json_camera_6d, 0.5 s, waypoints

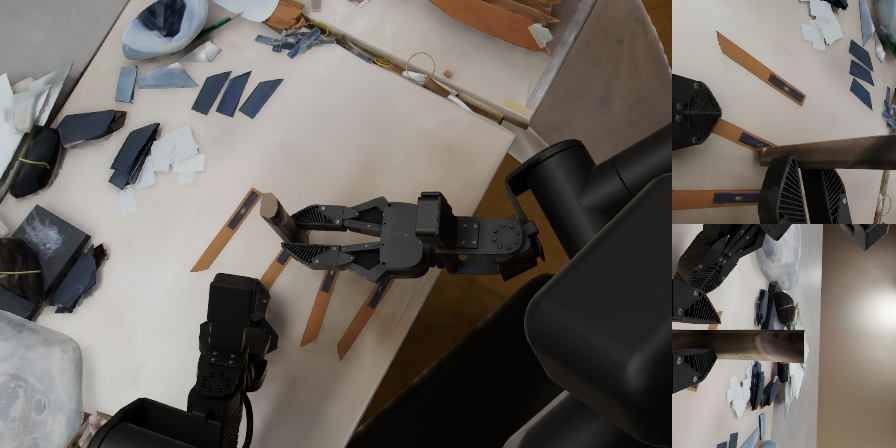R -47 9 1152, -96 -4 27, 11 -96 26, 24. L -100 82 1196, 10 -47 88, 99 15 -3, 0. Camera 1205, 0 -21 -98
{"right": {"position": [-0.047, 0.009, 1.152], "rotation": [-0.249, -0.280, -0.927, 0.111, -0.959, 0.260], "gripper": 0.024}, "left": {"position": [-0.100, 0.082, 1.196], "rotation": [0.120, -0.868, -0.482, 0.988, 0.152, -0.028], "gripper": 0.000}}

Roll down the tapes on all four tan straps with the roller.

{"right": {"position": [-0.035, -0.005, 1.162], "rotation": [-0.266, -0.278, -0.923, 0.117, -0.960, 0.255], "gripper": 0.000}, "left": {"position": [-0.099, 0.084, 1.197], "rotation": [0.119, -0.872, -0.476, 0.988, 0.152, -0.032], "gripper": 0.000}}
